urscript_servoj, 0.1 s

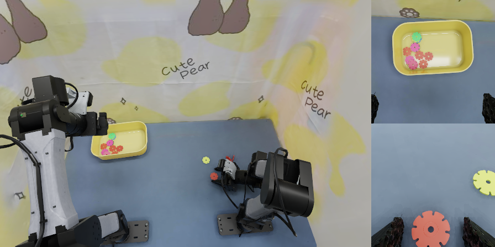R joints -22 88 18 -23 -59 -92, 189 -150 13, 30 79 -53, 93 -36 -1, 54. L joints 12 77 99 -84 6 10, 275 273 312, 49 0 -87, 1 -100 1, 94. Camera -89 -5 841, 56 -4 -83, -7 -100 0
servoj([-0.3832, 1.5289, 0.3192, -0.4001, -1.0274, -1.6090]) # right
rq_move(109) # right
servoj([0.2090, 1.3362, 1.7255, -1.4598, 0.1078, 0.1716]) # left
rq_move(0) # left

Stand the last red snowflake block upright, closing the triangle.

servoj([-0.3864, 1.5270, 0.3199, -0.4144, -1.0167, -1.6158]) # right
rq_move(111) # right
